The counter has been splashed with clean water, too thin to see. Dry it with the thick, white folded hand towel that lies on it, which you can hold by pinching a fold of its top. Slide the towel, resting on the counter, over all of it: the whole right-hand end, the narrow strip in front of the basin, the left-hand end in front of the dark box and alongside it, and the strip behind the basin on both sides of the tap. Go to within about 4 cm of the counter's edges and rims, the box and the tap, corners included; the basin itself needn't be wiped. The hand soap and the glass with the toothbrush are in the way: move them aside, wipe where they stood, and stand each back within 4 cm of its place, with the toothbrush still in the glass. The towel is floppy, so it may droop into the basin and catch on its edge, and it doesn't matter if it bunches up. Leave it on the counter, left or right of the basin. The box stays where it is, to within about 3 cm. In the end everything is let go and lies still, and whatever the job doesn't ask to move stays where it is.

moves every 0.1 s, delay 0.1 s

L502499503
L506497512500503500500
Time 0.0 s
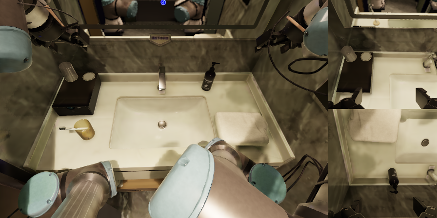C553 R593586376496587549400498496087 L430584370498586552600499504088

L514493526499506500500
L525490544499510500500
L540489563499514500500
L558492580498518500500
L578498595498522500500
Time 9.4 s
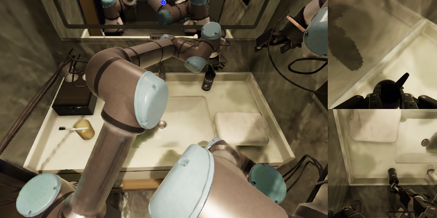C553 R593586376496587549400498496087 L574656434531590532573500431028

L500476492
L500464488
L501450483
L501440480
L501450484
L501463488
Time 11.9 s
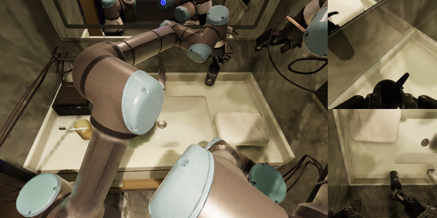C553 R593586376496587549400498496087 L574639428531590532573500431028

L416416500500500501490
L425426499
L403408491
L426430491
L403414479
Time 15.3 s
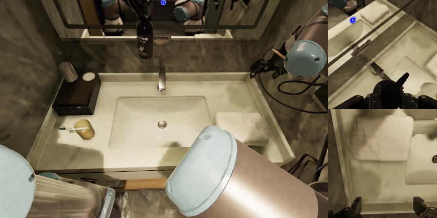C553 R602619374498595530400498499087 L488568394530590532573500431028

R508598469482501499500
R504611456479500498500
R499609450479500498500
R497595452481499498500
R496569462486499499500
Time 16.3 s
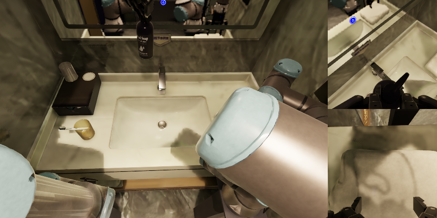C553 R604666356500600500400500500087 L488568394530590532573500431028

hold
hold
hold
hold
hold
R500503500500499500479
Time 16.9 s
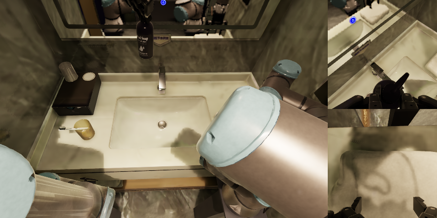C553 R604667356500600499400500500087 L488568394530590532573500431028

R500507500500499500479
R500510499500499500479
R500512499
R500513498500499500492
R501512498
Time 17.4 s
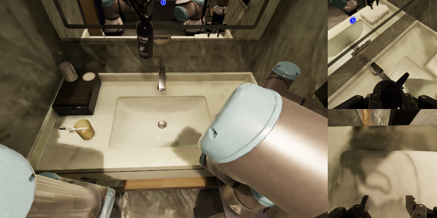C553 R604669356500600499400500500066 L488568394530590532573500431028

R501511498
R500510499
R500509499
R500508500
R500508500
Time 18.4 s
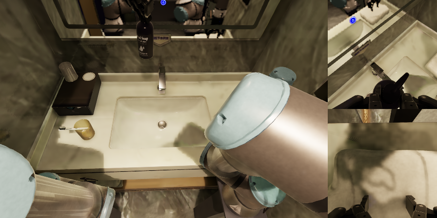C553 R604674355500600500400500499066 L488568394530590532573500431028

R499505500
R499504500
R499504499
R499504499
R499505499
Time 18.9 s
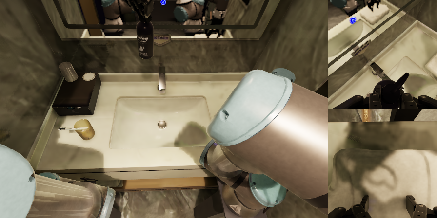C553 R604675355500600500400500499066 L488568394530590532573500431028

R499505499
R499506499
R499506499
R499505499
R499504499
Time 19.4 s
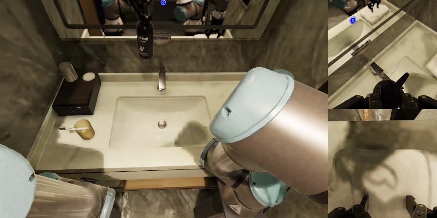C553 R604677355500600500400500499066 L488568394530590532573500431028

R499502499
R499502499
R499501499
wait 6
R499500499
R499499499
R499497499500500500486
R499496499500500500486
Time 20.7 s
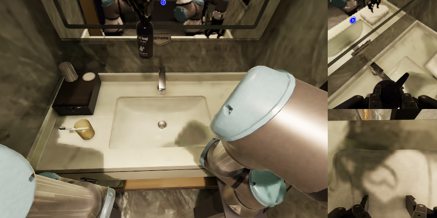C553 R604677355500600500400500499066 L488568394530590532573500431028

R499494499500499500473
R500493500500499500473
R499493500500500500471
R500493500500500500473
R499494500500500500460
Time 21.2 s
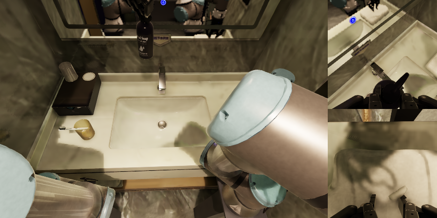C553 R604675355500600500400500499040 L488568394530590532573500431028

R500494501500500500460
R499496500500500500471
R500497500500500500474
R500498500500500500482
R500499501500500500483
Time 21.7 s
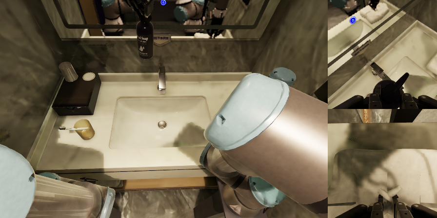C553 R604674355500600500400500499017 L488568394530590532573500431028

R500499501500500500483
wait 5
R498500505
R497499511
R495499516500499499490
R494498520
R494498522
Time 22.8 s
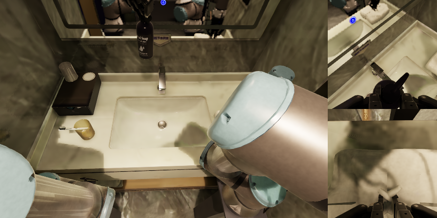C553 R603674357500600500400500498017 L488568394530590532573500431028

R494498524500498499490
R494498524
R494498521
R495498521
R495499522500499499490
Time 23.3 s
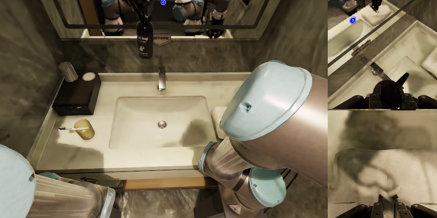C553 R601673364501600499400501497017 L488568394530590532573500431028

R495500523
R495500524
R496501524501499499490
R496501525
R496501525
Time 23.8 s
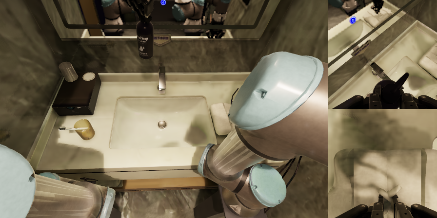C553 R600673371502600499400502496016 L488568394530590532573500431028

R496501522500499499490
R497500522
R498500522
R498500523
R499500524
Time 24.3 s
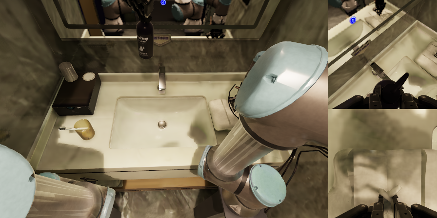C553 R599673377502600500400502495016 L488568394530590532573500431028

R499500524
R499500525
R499500525
R499500522
R499500522
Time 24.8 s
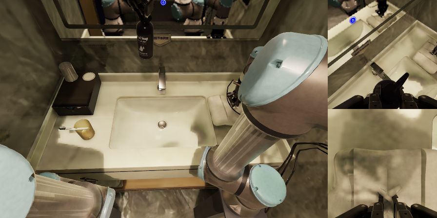C553 R599673385503600499400503495016 L488568394530590532573500431028

R499500522
R499500523
R499500524
R499500524
R499500524
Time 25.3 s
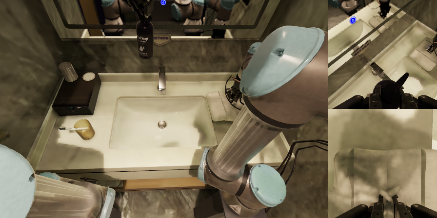C553 R598673392503600500400503495016 L488568394530590532573500431028

R499500524
R500500521
R500500521
R500500522
R499500523
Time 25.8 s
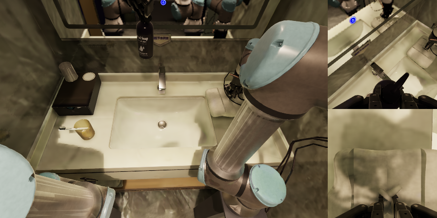C553 R598673398503600500400503495016 L488568394530590532573500431028

R499500524
R499500524
R499500525
R499500525
R499500522
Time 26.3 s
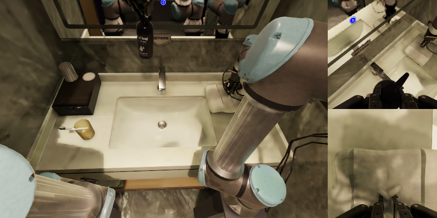C553 R598673406503600500400503495016 L488568394530590532573500431028

R499500521
R498500521
R498500522
R498500524
R498500524
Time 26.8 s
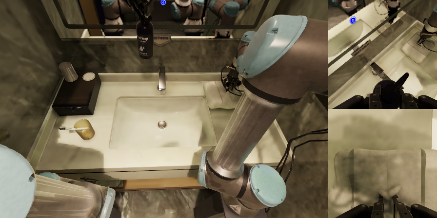C553 R598673412503600500400503495016 L488568394530590532573500431028

R498500525
R498500525
R498500521
R493500517
R487500513
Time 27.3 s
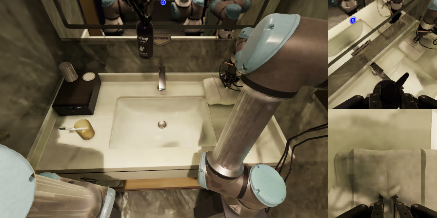C553 R597673419503600500400503495016 L488568394530590532573500431028

R483500510
R479501508
R478501508
R477501507
R477500507500500501490
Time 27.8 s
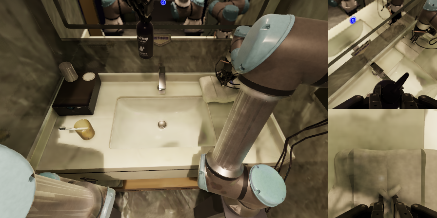C553 R592673423503600500400503495016 L488568394530590532573500431028

R477500505
R476500503
R475500501
R475500500
R475500499
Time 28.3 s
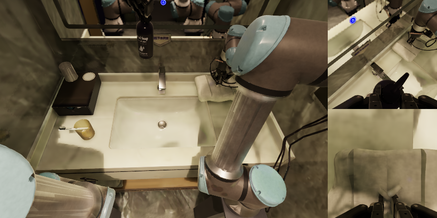C553 R585673424502600500400502495016 L488568394530590532573500431028

R475500499
R475500499
R478500499
R478500499
R478500499
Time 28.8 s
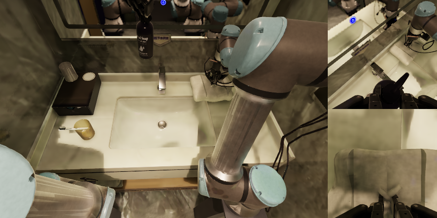C553 R578673424502600500400502495016 L488568394530590532573500431028

R477500499
R476500499
R475500499
R475500499
R475500499
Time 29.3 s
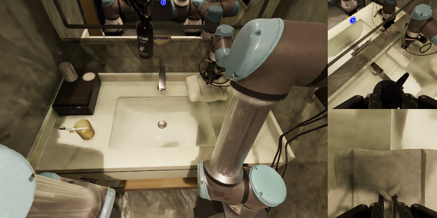C553 R571673424502600500400502495016 L488568394530590532573500431028

R478500499
R478500499500500501490
R478500499
R477501499
R476501499
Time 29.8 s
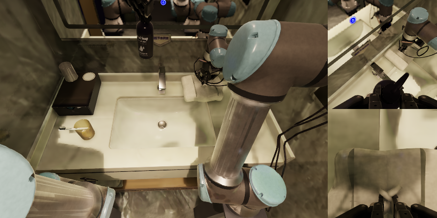C553 R564673424502600500400502495016 L488568394530590532573500431028

R476500499
R475500499
R475500499
R478500499
R478500499
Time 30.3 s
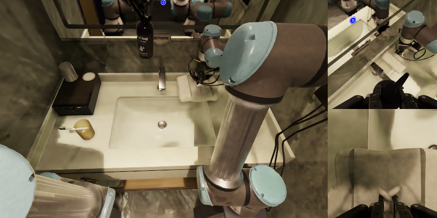C553 R557673424501600500400501495016 L488568394530590532573500431028

R478501499
R477501499
R476501498
R475501498
R475501498500500501490
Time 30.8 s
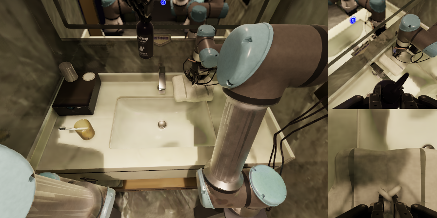C553 R550673423501600500400501495016 L488568394530590532573500431028

R475501499
R478501499
R484497500495500501490
R490494501490500500490
R501494502490500500490
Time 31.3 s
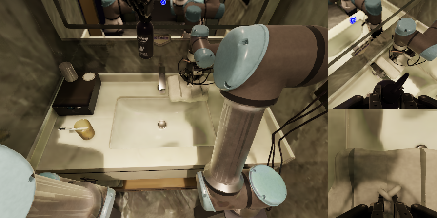C553 R543673423501600499400501495016 L488568394530590532573500431028

R510495502492500500490
R516496501495500500490
R522498501
R524499501
R525499501
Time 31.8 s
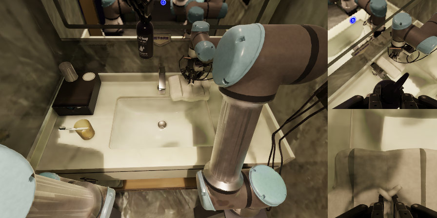C553 R546672424501600491400500495016 L488568394530590532573500431028

R526499501
R522500500
R522500500
R522500500
R524500501
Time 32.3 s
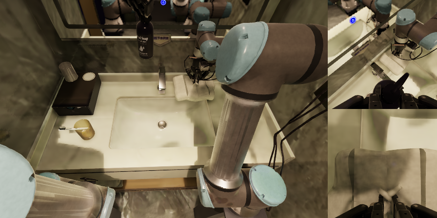C553 R552672424501600491400500495016 L488568394530590532573500431028

R525499501
R526499501
R526499501
R526500501
R522500500
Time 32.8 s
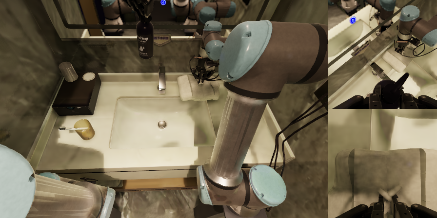C553 R559672424501600491400500495016 L488568394530590532573500431028

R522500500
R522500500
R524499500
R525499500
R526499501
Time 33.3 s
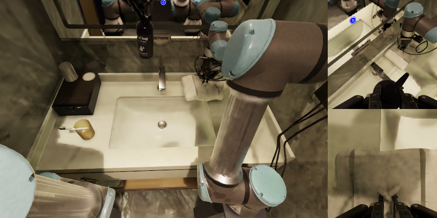C553 R566672424501600491400500495013 L488568394530590532573500431028

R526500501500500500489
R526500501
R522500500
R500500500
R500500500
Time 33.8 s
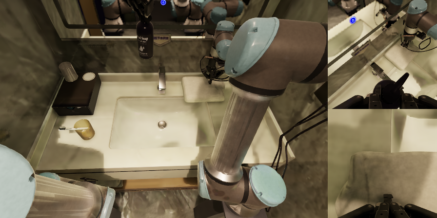C553 R573672425500600491400500495000 L488568394530590532573500431028

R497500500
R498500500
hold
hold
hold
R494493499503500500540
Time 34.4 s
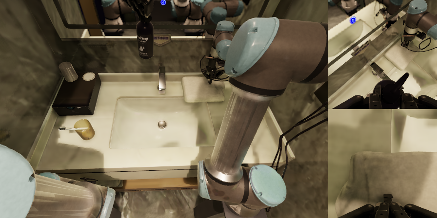C553 R573672425501600491400500495000 L488568394530590532573500431028

R488487498505499500540
R482481497508499501540
R478477495509499501540
R482481496508499501540
R487487497505499500538
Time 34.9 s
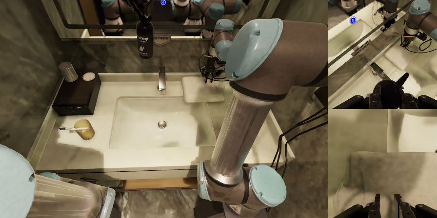C553 R569668424500600496400500494034 L488568394530590532573500431028

R492492498503499500526
R496496498501500500526
R498498499501500500514
hold
hold
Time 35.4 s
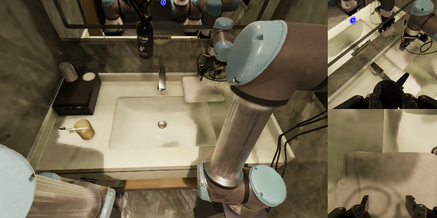C553 R567666424500600500400500494066 L488568394530590532573500431028

hold
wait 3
R500504500
R500508500
R500512500
R501515500
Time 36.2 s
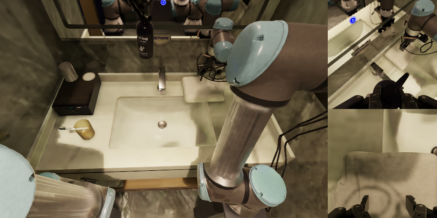C553 R566666424500600500400500494066 L488568394530590532573500431028

R501516499
R501516499
R501515499499499500500
R501514500
R501512500
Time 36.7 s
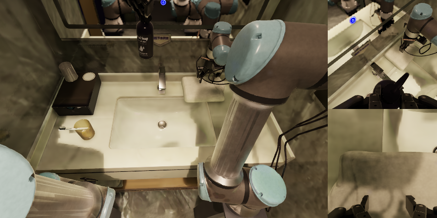C553 R566670424500600500400500494066 L488568394530590532573500431028

R501509500
R501509500
R501508500
R501508500
R501508500
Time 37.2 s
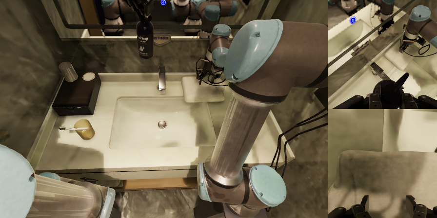C553 R566673424500600500400500493066 L488568394530590532573500431028

R501507500
R501507500
R501506500
R501506500
R501506500
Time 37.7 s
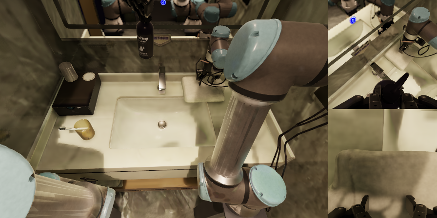C553 R566674424500600500400500493066 L488568394530590532573500431028

R501506500
R501506500
R501506500
R501505500
R501505500
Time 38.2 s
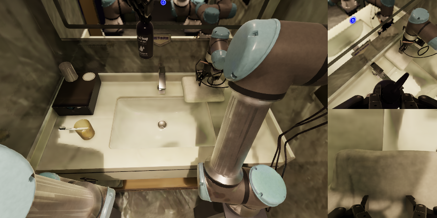C553 R566676424500600500400500493066 L488568394530590532573500431028

R501505500
R501506500
R501505499
R501504499
R501504499
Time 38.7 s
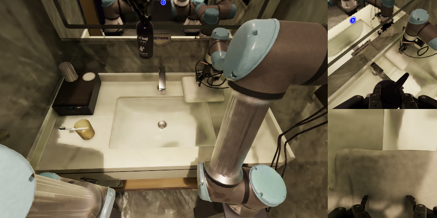C553 R566677424500600500400500493066 L488568394530590532573500431028

R501503499
R501503499
R501502499
hold
hold
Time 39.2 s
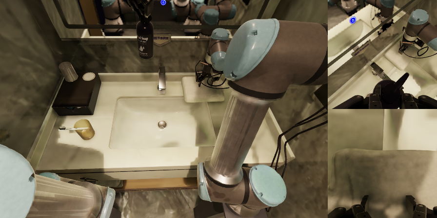C553 R566677424500600500400500493066 L488568394530590532573500431028

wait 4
R500500500
R500498500
R500496500500500500486
R500495500500500500486
R500493500500500500473
R501492501500500500473
R500493500500500500471
